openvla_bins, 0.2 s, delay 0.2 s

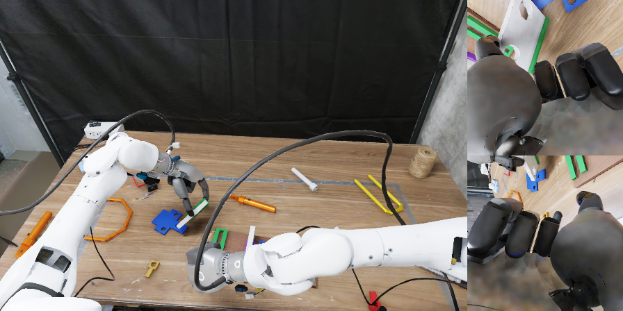R -52 265 759, 4 -7 100, 100 -1 -4, 35, tips -73 -141 230, -71 -184 231, -31 -138 134, -12 -143 127, 7 -146 125. L -112 152 925, 2 94 33, 38 -31 87, 61, tips -58 138 222, -60 212 221, -18 147 127, 0 152 117, 17 159 112. Camera 836, 1 -75 -66

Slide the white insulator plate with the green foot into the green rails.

128 128 128 128 128 128 100 128 128 128 128 128 128 128 128 128 128 128 128 128 128 128 132 135 118 105 117 110 115 128 128 128 128 128 128 128 128 128 128 128 128 128 128 128
